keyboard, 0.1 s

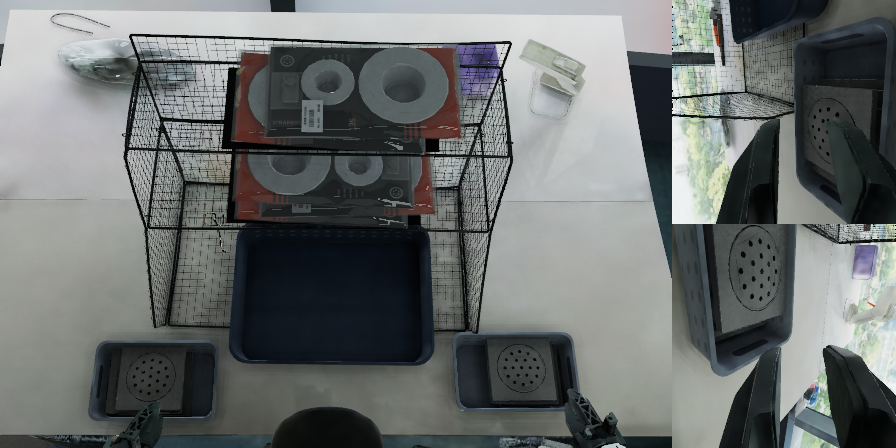R 343 1023 159, -18 52 83, -5 -85 52, 25. L -247 1021 142, 33 51 80, -5 85 -52, 26. Camera 1147, 1 92 39, 100 -1 0

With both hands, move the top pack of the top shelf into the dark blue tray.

-
